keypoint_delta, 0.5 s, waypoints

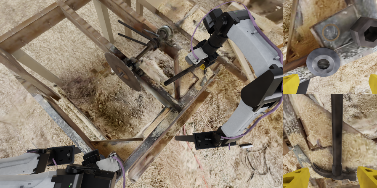R 308 589 351, -8 99 -7, -54 1 84, 58. L -141 646 -125, 9 100 -2, 38 -5 -93, 84. Camera 722, 5 96 29, 100 -5 0

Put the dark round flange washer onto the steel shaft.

R500499500502500498497500505 L492518505476507500472495508
